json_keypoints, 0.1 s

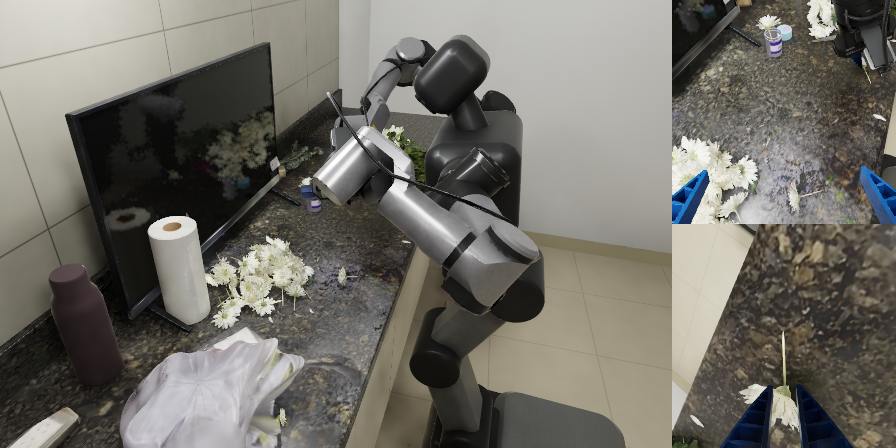R 219 -140 52, -32 -25 -92, 75 53 -40, 16. L 248 241 261, 37 -73 -57, -89 -45 0, 101. Camera -63 1102 720, 30 -81 -50, -94 -34 0
{"right": {"points": [257.3, -109.8, 162.1, 206.0, -149.5, 59.5, 232.9, -130.5, 45.0]}, "left": {"points": [203.4, 328.3, 329.7, 194.1, 213.1, 261.1, 301.9, 268.2, 260.7]}}

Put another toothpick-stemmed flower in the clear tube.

{"right": {"points": [256.8, -118.0, 136.2, 198.3, -156.2, 36.9, 226.0, -137.4, 20.3]}, "left": {"points": [203.5, 328.5, 329.7, 194.2, 213.3, 261.0, 301.9, 268.4, 260.6]}}
